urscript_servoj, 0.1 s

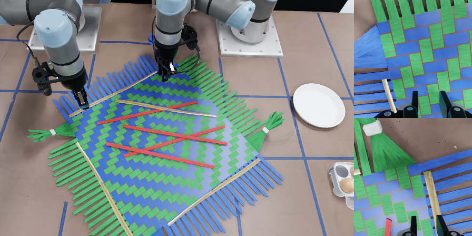R joints 91 -87 134 -140 -91 67, 394 -232 58, 3 -1 -100, -91 -40 -2, 27. L joints -124 -96 -132 -39 89 -149, 275 20 60, 2 -5 -100, 91 42 0, 28. Camera 870 14 802, -50 6 -87, 1 100 6
servoj([1.5940, -1.5239, 2.3464, -2.4396, -1.5822, 1.1773]) # right
rq_move(175) # right
servoj([-2.1555, -1.6759, -2.2960, -0.6823, 1.5450, -2.5946]) # left
rq_move(175) # left

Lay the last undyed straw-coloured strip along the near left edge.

servoj([1.7443, -1.5188, 2.3140, -2.3949, -1.5858, 1.6210]) # right
servoj([-1.8767, -1.6243, -2.3316, -0.7053, 1.4800, -2.0504]) # left
rq_move(176) # left
